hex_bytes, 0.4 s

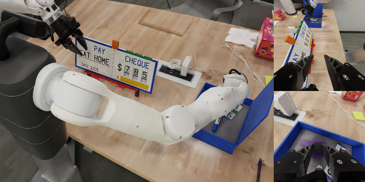R 373 943 799, 11 83 55, 98 -2 -17, 23. L -230 753 908, 58 76 -29, -44 0 -90, 33. Camera 1009, 0 74 67, 100 0 0

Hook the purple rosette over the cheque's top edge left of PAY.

8317ED79F7FB7FE7F6FFF80080080080080080093B
